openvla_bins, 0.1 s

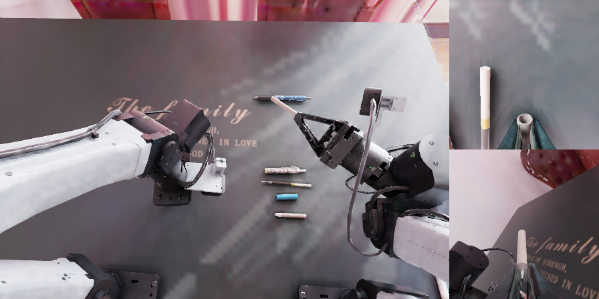R 136 -52 439, -74 -60 32, 48 -13 87, 9. L -97 88 562, 3 41 91, 3 91 -42, 9. Camera 557, -3 -42 -91

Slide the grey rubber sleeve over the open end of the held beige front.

128 128 128 128 128 128 0 128 126 124 129 128 127 14
